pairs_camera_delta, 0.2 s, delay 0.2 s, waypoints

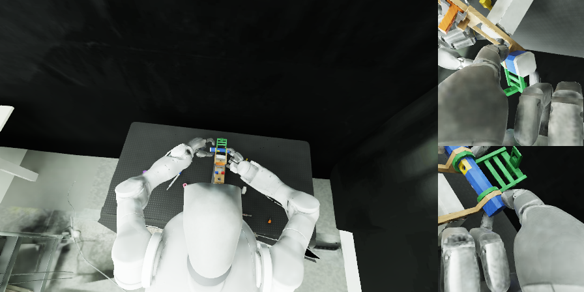R 57 27 1234, -67 -66 34, 3 -47 -88, 23, tips -41 -81 195, -38 -110 195, -21 -77 97, -3 -80 91, 17 -87 79. L -38 18 1238, 66 32 68, 3 -92 40, 44, tips -48 74 197, -45 126 197, -20 80 100, 0 82 92, 19 85 84. Camera 1242, 2 -43 -90

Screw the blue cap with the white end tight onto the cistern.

R: position x=+3 y=+4 z=-2 rotation rx=+1.1 ry=+1.9 rz=+3.7 grip=-23 middle middle_x=+0 middle_y=+0 middle_z=+0 | L: position x=+0 y=+0 z=+0 rotation rx=+0.0 ry=-0.1 rz=+0.0 grip=+2 thumb thumb_x=+0 thumb_y=+0 thumb_z=+0 index index_x=+0 index_y=-1 index_z=+0 little little_x=+0 little_y=+0 little_z=+0
